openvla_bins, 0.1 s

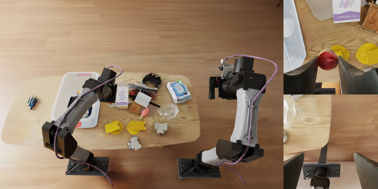R 378 12 771, 1 9 100, 100 2 -1, 87. L -183 33 895, 0 10 99, 100 9 -1, 35. Camera 961, 0 -53 -85

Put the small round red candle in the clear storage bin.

128 128 128 128 128 128 255 117 124 115 128 125 120 0
